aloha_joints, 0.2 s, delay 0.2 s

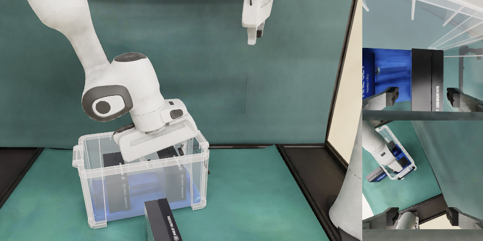R joints -14 -42 -14 -146 -10 105 33, 237 -234 411, 0 -1 -100, 92 -39 1, 78. L joints 11 15 -6 -148 11 179 -50, 142 -3 115, 6 -26 -96, 23 -93 27, 78. Camera -594 -30 563, 91 -2 -42, -2 -100 0
[0.200, 0.268, -0.113, -2.577, 0.195, 3.116, -0.878, 1.00, -0.239, -0.739, -0.247, -2.557, -0.183, 1.825, 0.573, 1.00]

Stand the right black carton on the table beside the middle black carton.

[0.186, 0.332, -0.098, -2.539, 0.197, 3.151, -0.878, 1.00, -0.239, -0.739, -0.247, -2.557, -0.183, 1.825, 0.573, 1.00]
